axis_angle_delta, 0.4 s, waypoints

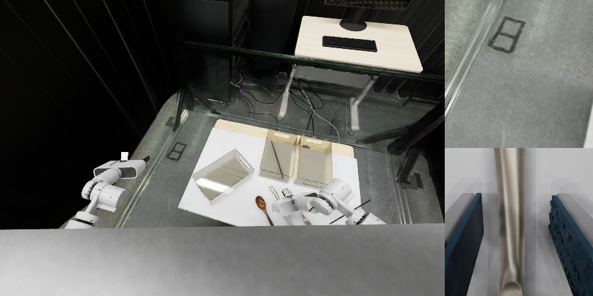R 351 -249 17, 36 11 -92, 29 -96 0, 31. L 523 411 132, 75 0 -67, 1 -100 1, 94. Base. Camera 60 -1 887, 56 2 -83, -1 -100 -3

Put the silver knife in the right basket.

right position: 0.2 0.3 0.0; rotation: -0.06 -0.92 0.39 0.4; gripper: 0.0
left rotation: -0.67 -0.62 0.42 0.1
base: 0.0 0.0 0.0
